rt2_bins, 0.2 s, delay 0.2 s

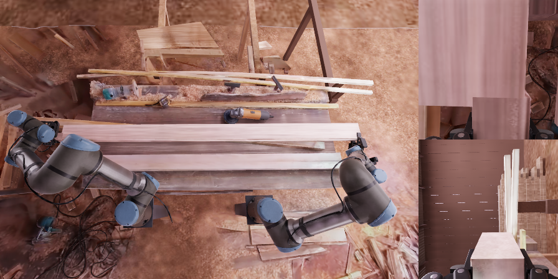R 415 -954 90, 99 -14 -1, -1 2 -100, 47. L 434 830 86, -1 -1 -100, -100 1 1, 49. Camera 9 -29 1357, 30 -3 -95, -2 -100 2

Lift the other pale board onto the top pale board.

0 127 128 128 128 128 128 237 128 128 128 128 128 128 230
